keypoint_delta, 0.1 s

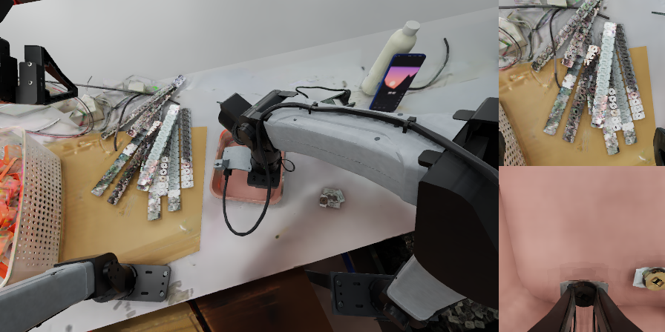R 27 517 188, 2 100 -2, 12 1 99, 15. L -314 245 228, 2 89 46, 100 0 -6, 98. Camera 554, -2 92 39, 100 2 0

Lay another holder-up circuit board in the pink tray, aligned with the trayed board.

R501506500498501509495500497
